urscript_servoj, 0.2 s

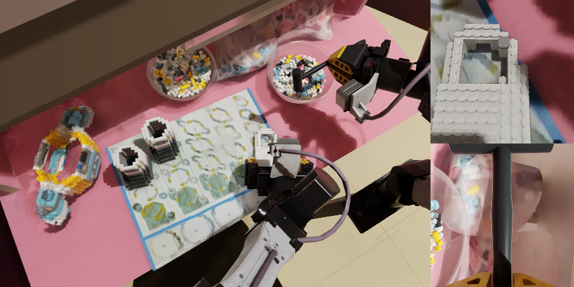R joints -17 49 28 -10 -41 -106, 291 -285 182, 81 44 -39, 39 10 92, 10. L joints -77 113 62 -2 -31 -36, 192 -114 37, 63 -38 -68, -51 -86 2, 87. Camera 123 84 728, 25 -14 -96, -50 -87 0
servoj([-0.3048, 0.8634, 0.4926, -0.1781, -0.7122, -1.8559]) # right
rq_move(229) # right
servoj([-1.3360, 1.9713, 1.0908, -0.0375, -0.5381, -0.6249]) # left
rq_move(20) # left

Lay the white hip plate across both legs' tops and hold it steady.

rq_move(255) # right
servoj([-1.3164, 1.9873, 1.0556, -0.0202, -0.5161, -0.6011]) # left
rq_move(19) # left
